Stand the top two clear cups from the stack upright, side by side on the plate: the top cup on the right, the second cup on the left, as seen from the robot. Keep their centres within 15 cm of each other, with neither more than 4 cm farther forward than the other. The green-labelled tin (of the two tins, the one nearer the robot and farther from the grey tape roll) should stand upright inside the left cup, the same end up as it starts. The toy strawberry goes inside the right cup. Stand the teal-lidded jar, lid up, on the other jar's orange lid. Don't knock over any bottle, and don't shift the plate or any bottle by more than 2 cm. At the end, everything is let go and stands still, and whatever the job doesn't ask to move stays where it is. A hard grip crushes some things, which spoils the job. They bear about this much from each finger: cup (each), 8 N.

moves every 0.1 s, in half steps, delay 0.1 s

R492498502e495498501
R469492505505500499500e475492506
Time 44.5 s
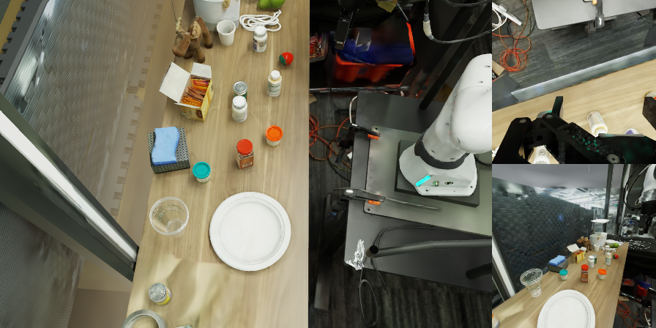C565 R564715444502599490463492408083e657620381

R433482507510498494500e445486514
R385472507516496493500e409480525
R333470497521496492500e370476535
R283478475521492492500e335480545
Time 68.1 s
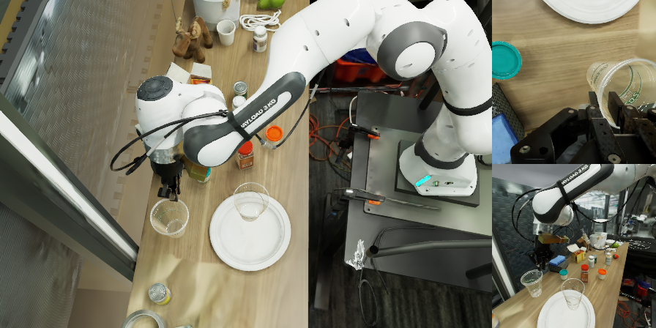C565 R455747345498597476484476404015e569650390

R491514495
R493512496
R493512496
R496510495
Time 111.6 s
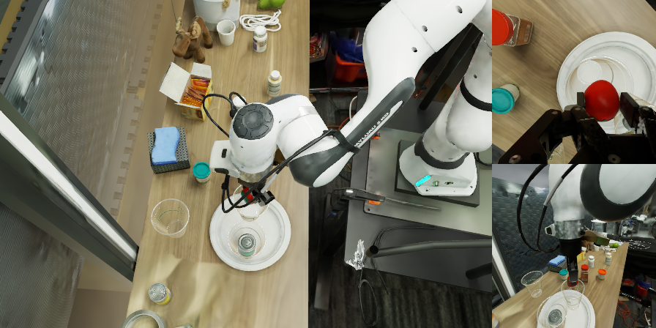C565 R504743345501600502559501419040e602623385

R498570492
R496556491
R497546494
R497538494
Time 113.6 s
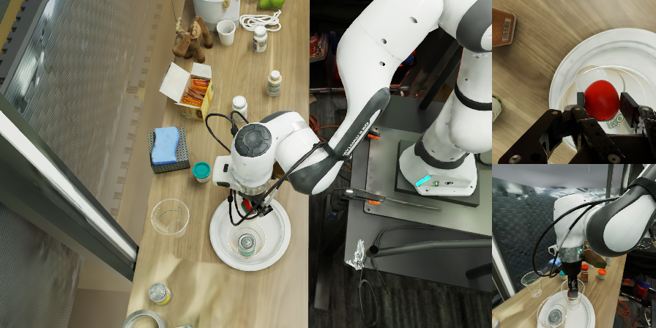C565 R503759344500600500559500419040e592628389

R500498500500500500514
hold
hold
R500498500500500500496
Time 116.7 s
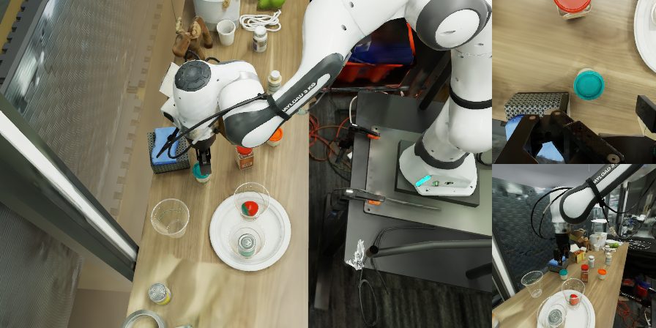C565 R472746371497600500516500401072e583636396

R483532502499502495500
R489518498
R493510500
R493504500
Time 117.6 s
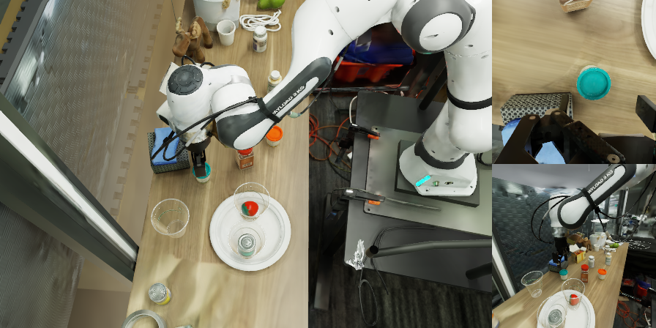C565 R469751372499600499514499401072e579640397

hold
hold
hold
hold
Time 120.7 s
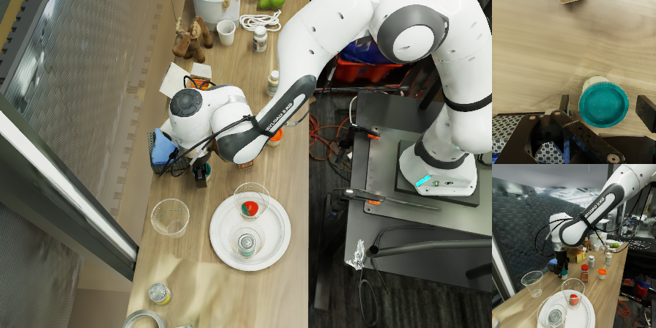C565 R469769372500600500514500401072e572648398

R502496501
R502496501
R502496501
R502496501500500500460
R502496501500500500460
R502496501500500500460
R502496501500500500465
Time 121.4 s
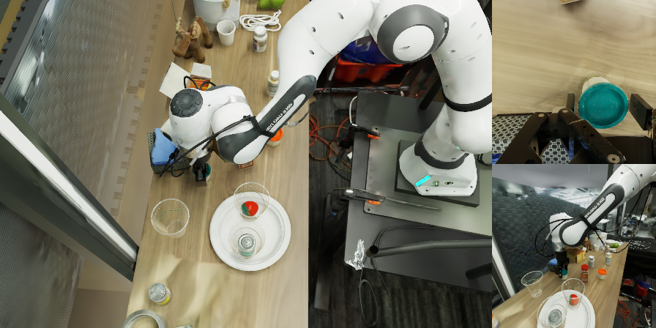C565 R469769372500600500514500401056e572648398

R502496501500500500473
R502498501500500500473
R502498501500500500473
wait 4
R502456501
R500412500
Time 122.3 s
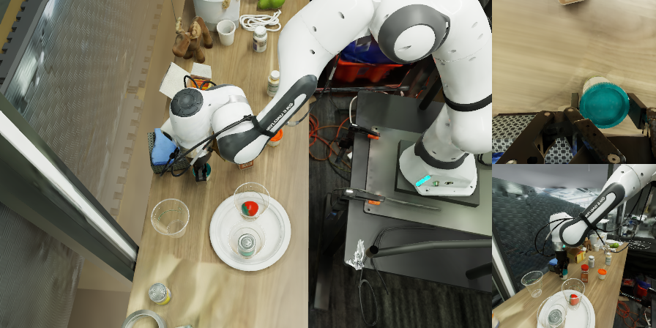C565 R469768372500600500514500401052e573646398

R503372499
R509348496
R531350507498496496490
R550362518496496495490
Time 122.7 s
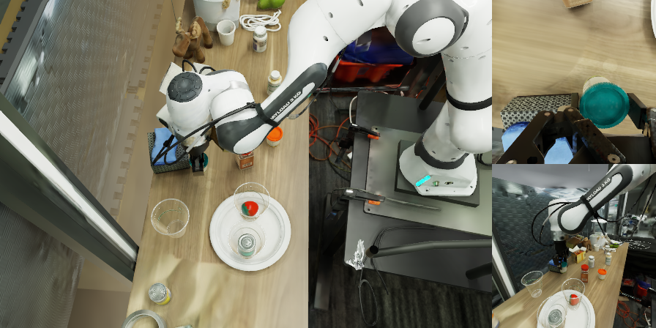C565 R468752373498600502512502401052e578640397

R584408538496494495490
R614448555497494494490
R637482564497494494490
R644494566498494496490
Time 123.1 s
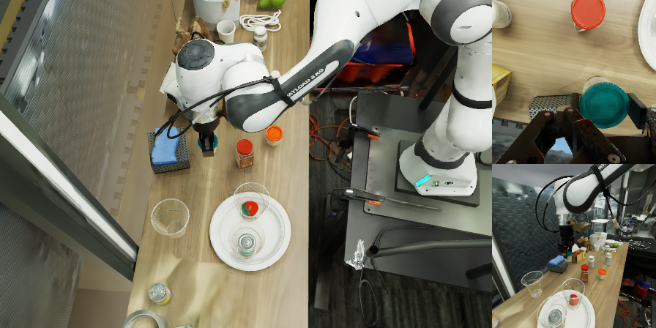C565 R478737379499600501512501401052e591630395

R643496565497494501490
R642494562
R635490558499494502490
R627488556501494503490
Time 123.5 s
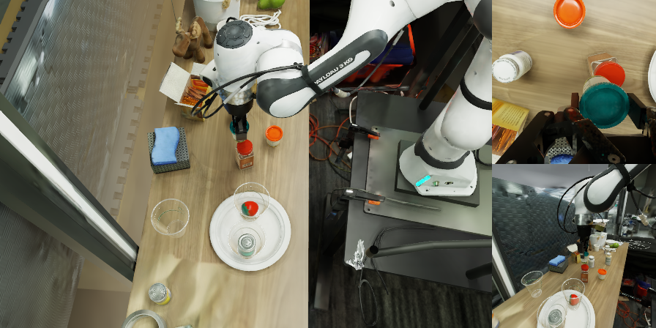C565 R498738390502600500511499401052e606622391

R610492550500494504490
R593498543501494505490
R570508531500494507490
R548516521499494506490
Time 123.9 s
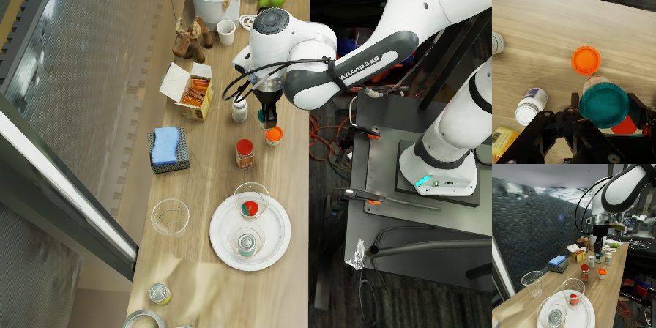C565 R516739399502600500511500401052e619618383

R524516507497492505490
R506512501498492503490
R491502495497492505490
R485496494495494504490
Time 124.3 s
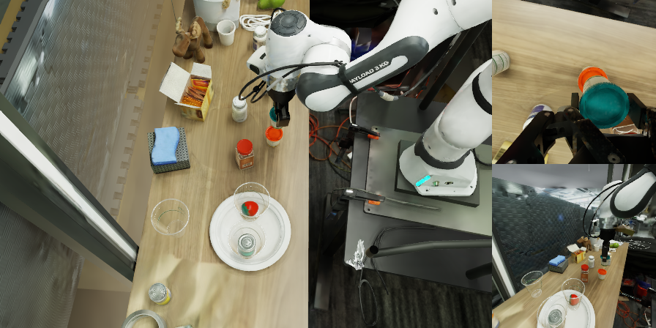C565 R522743402502600501511501401052e623618380

R483492493495494504490
R482490492496494502490
R482490492496492502490
R482490492496492502490
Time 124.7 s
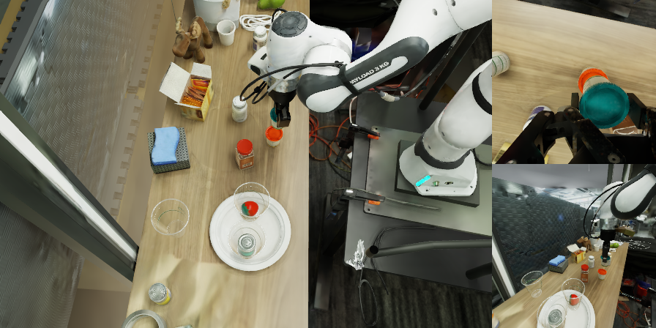C565 R523743402501600501511501401052e623618380

R482490492496494502490
R483490493
R487492495
R493496496
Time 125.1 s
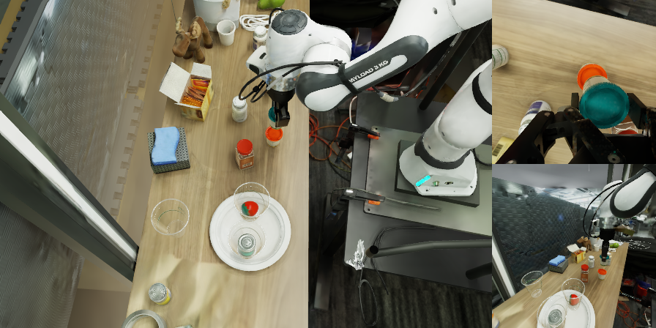C565 R521742401500600500514500401052e623618380

R498500496
hold
R503504499
R503504499
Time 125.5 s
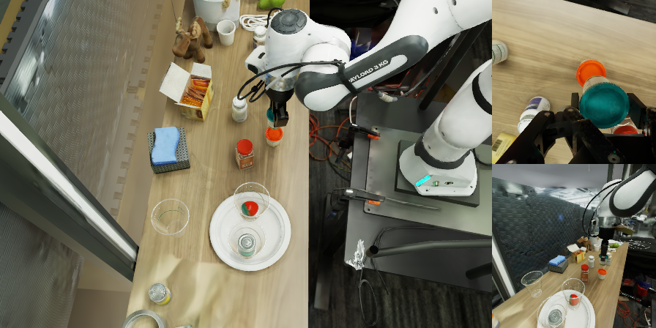C565 R520742401499600500514500401052e623618380

hold
hold
hold
hold
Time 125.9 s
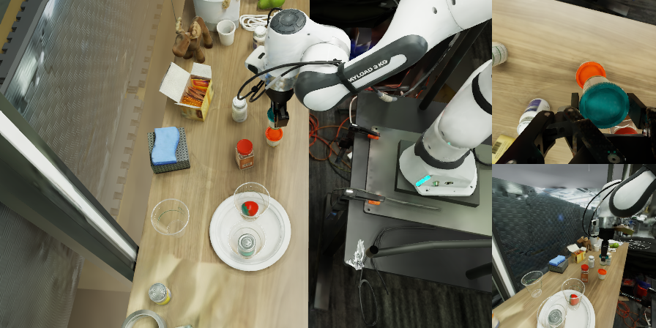C565 R521742401500600500514500401052e622618380

hold
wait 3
R501520503
R502534504
R501546505
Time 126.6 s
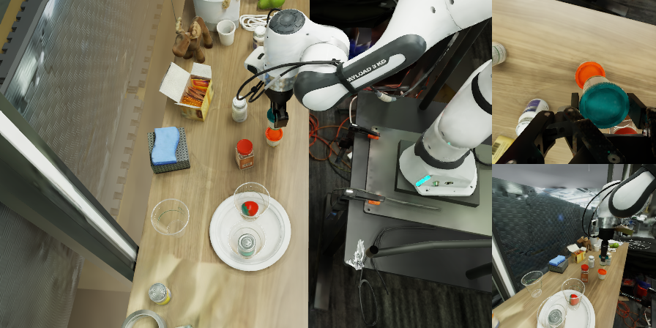C565 R521743401501600499514499401052e621618381

R500540507
R500540507
R500536507505500503490
R501534505507500504490
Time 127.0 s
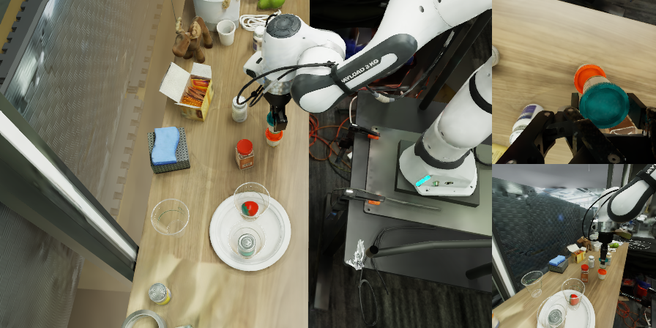C565 R520748401502600497514497401052e618618384

R503528506507502504490
R504526505507502504490
R504524505507502504490
R504526505505502503490
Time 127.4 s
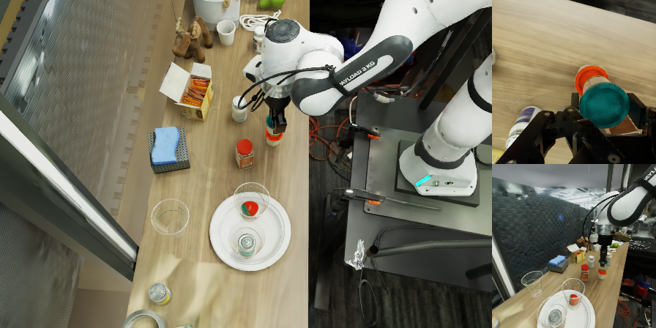C565 R520751401502600498515497401052e616619386

R504528505505502503490
R503522506504502505490
R503518506506502506490
R504512505507502504490
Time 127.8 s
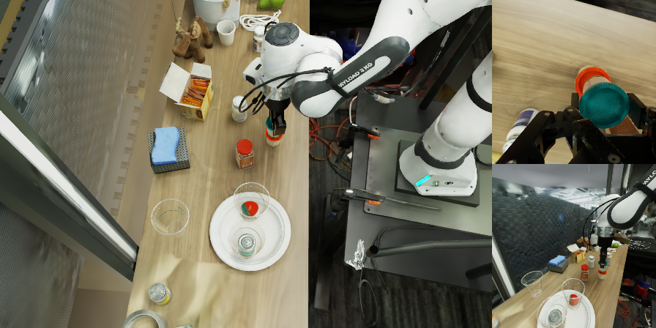C565 R520753401502600497515497401052e615619387

R506508506507502504490
R504508505505502503490
R504506505505502503490
R505506503505502503490
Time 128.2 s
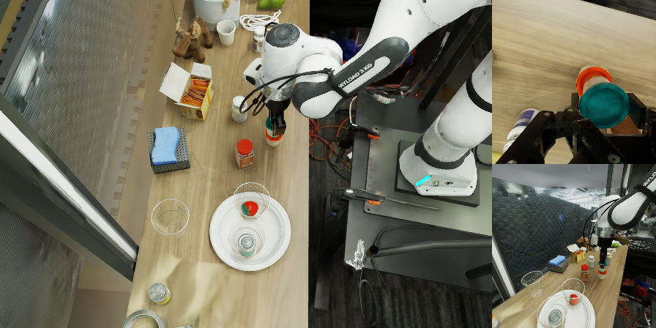C565 R520754401501600498515498401052e614619387

R506504501
R504500500
hold
R502496501
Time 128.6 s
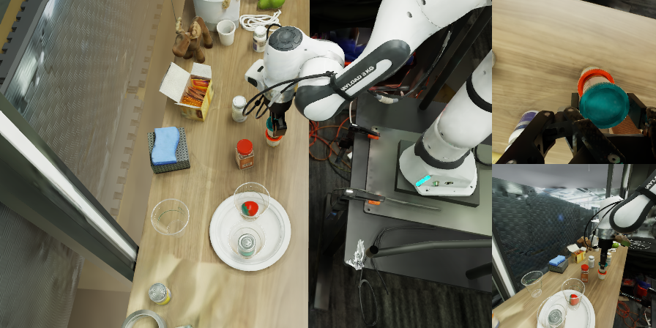C565 R521755401500600499514499401052e614619387

R502496501
R502496501
R502496501
R502496501
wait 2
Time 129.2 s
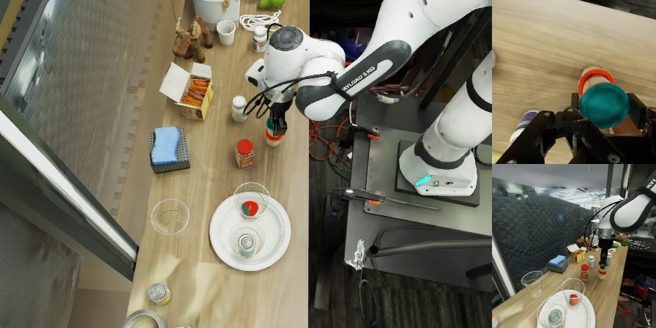C565 R521754402500600500514500401052e615619387

hold
hold
hold
R501500498498500499514
R500500500498500499514
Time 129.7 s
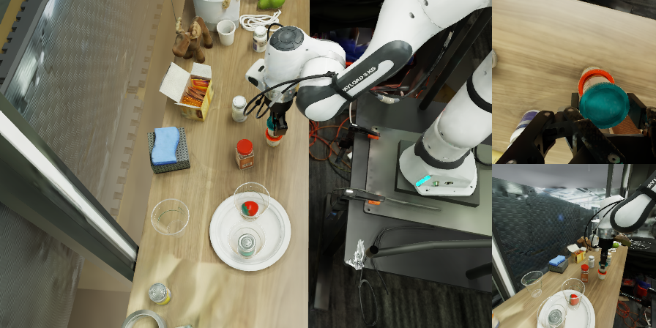C565 R521754401500600500514500401052e615619387

R500500500498500499514
R500500500498500499508
hold
hold
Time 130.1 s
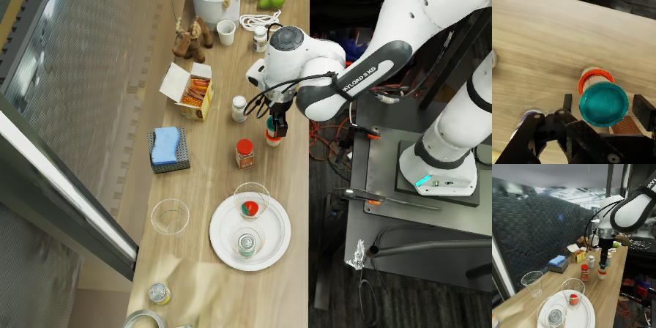C565 R521754402500600500514500401066e615619386

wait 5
R499472497
R498442499
R497416501
R496398502
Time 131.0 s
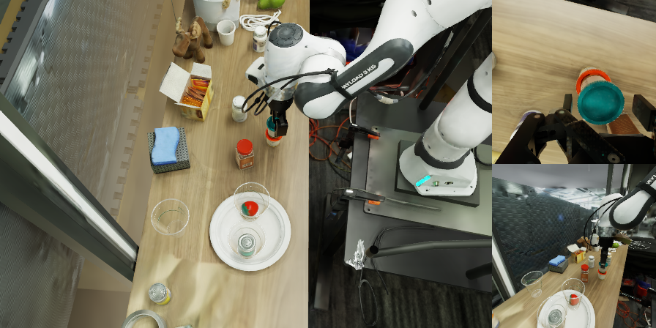C565 R521751401501600499513498401066e617619385

R501398503
R505402503
R509408505503498502518
R510412506502498501518
